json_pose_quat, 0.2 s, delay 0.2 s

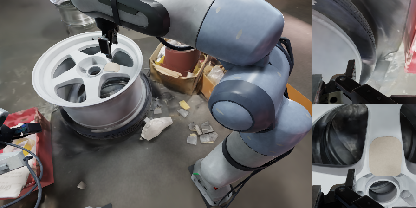R 546 -29 476, 8 7 -99, -87 49 -3, 87. L 347 353 377, 44 0 -90, -1 100 0, 88. Camera 2 -2 869, 50 -20 -84, -38 -93 0
{"right": {"position": [0.546, -0.029, 0.476], "rotation": [0.053, -0.506, 0.861, 0.011], "gripper": 0.087}, "left": {"position": [0.347, 0.353, 0.377], "rotation": [0.226, -0.006, 0.974, 0.001], "gripper": 0.088}}

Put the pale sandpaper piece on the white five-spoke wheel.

{"right": {"position": [0.534, -0.032, 0.477], "rotation": [0.051, -0.516, 0.855, 0.027], "gripper": 0.088}}
